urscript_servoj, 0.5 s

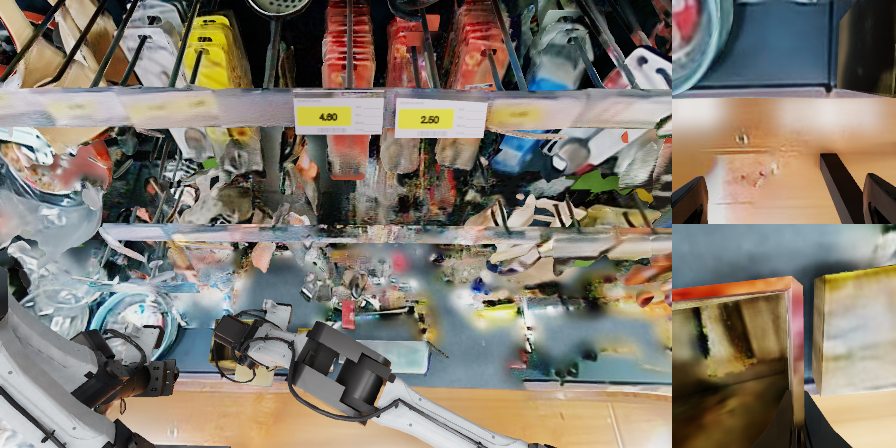R joints 64 182 131 -35 13 68, 251 155 133, 23 -4 -97, -8 -100 2, 3. L joints 42 136 21 36 10 41, 170 395 235, 25 -1 -97, 1 -100 1, 75. Camera 48 -5 1131, 48 3 -88, 2 -100 -2
servoj([1.1217, 3.1816, 2.2913, -0.6154, 0.2254, 1.1921]) # right
rq_move(247) # right
servoj([0.7417, 2.3685, 0.3619, 0.6198, 0.1712, 0.7188]) # left
rq_move(59) # left

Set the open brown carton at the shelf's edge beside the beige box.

servoj([1.1148, 3.1880, 2.3100, -0.6131, 0.2498, 1.1921]) # right
rq_move(255) # right
rq_move(58) # left
